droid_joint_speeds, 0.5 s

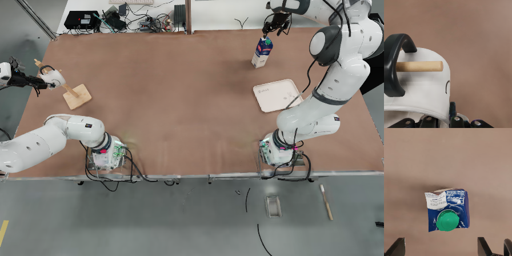R joints -5 14 6 -101 -1 116 -11, 632 -520 254, -1 0 -100, 22 -98 0, 85. L joints -9 -44 63 -142 2 111 80, 283 774 277, 31 -50 -81, -64 -74 21, 10. Camera -297 -16 1061, 37 1 -93, -2 -100 -2

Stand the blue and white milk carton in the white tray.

[0.00, 0.20, 0.00, 0.02, -0.02, 0.17, -0.10, 0.00, 0.32, -0.20, -0.26, -0.17, 0.01, -0.14, -0.06, 1.00]
